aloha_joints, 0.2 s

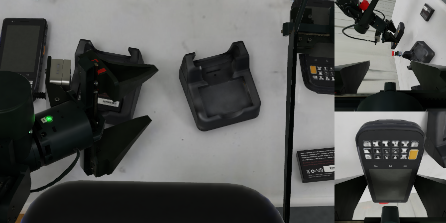R joints 1 133 101 -31 -11 2, 546 -205 96, 44 20 -88, -7 98 19, 70. L joints -13 102 38 47 41 -85, 387 40 197, 55 -80 -22, -24 11 -97, 83. Camera -9 4 849, 50 1 -87, 2 -100 0
[-0.221, 1.788, 0.656, 0.812, 0.718, -1.483, 1.00, 0.022, 2.327, 1.766, -0.540, -0.193, 0.040, 0.83]

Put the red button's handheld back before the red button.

[-0.221, 1.788, 0.656, 0.812, 0.718, -1.483, 1.00, 0.051, 2.412, 1.851, -0.566, -0.071, -0.057, 0.35]
